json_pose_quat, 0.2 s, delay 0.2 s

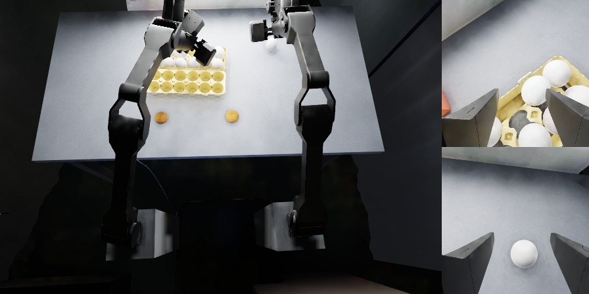R 637 -226 94, 63 7 -78, 12 -99 0, 59. L 599 29 90, 53 -40 -75, -67 -73 -8, 47. Camera -10 -16 841, 30 -2 -95, -5 -100 0
{"right": {"position": [0.637, -0.226, 0.094], "rotation": [0.019, -0.940, -0.058, -0.334], "gripper": 0.059}, "left": {"position": [0.599, 0.029, 0.090], "rotation": [0.092, 0.867, -0.352, 0.340], "gripper": 0.047}}

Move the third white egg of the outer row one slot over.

{"right": {"gripper": 0.058}, "left": {"position": [0.600, 0.051, 0.089], "rotation": [0.089, 0.869, -0.354, 0.334]}}
